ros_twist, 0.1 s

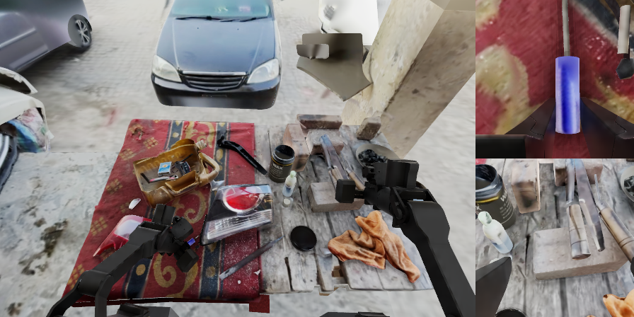R 349 -313 266, 75 0 -66, -1 -100 -1, 86. L 251 224 18, 29 -30 -91, -71 -71 0, 14. Camera -69 56 851, 66 -1 -75, 2 -100 3

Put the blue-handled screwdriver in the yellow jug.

right_twist: {linear: {x: 0.000, y: 0.000, z: 0.000}, angular: {x: 0.00, y: 0.00, z: 0.00}}
right_gripper: {position: 0.086}
left_twist: {linear: {x: 0.011, y: 0.031, z: 0.007}, angular: {x: 0.00, y: 0.01, z: 0.03}}
left_gripper: {position: 0.007}
